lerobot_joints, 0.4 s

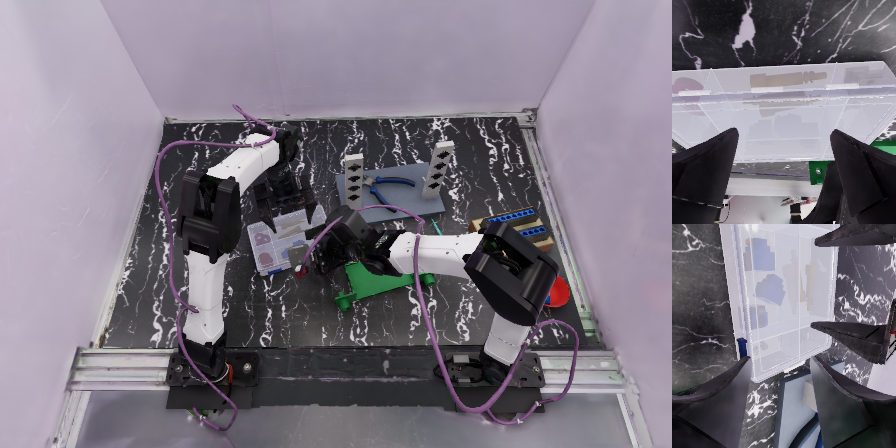R joints 55 101 56 5 -4 -62, 282 67 76, 38 66 -65, 72 23 65, 53. L joints -19 126 104 -73 3 -36, 347 151 54, -10 -4 -99, 29 -96 1, 82. Camera -186 13 939, 51 2 -86, 1 -100 -2
{"right_j1.pos": 55.1, "right_j2.pos": 101.1, "right_j3.pos": 56.2, "right_j4.pos": 5.0, "right_j5.pos": -4.0, "right_j6.pos": -61.9, "right_grip.pos": 62, "left_j1.pos": -19.1, "left_j2.pos": 126.5, "left_j3.pos": 104.3, "left_j4.pos": -72.6, "left_j5.pos": 3.4, "left_j6.pos": -35.8, "left_grip.pos": 96}

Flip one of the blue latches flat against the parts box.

{"right_j1.pos": 55.4, "right_j2.pos": 101.8, "right_j3.pos": 56.2, "right_j4.pos": 4.8, "right_j5.pos": -3.4, "right_j6.pos": -61.9, "right_grip.pos": 61, "left_j1.pos": -19.1, "left_j2.pos": 126.5, "left_j3.pos": 102.6, "left_j4.pos": -71.4, "left_j5.pos": 3.3, "left_j6.pos": -35.6, "left_grip.pos": 96}
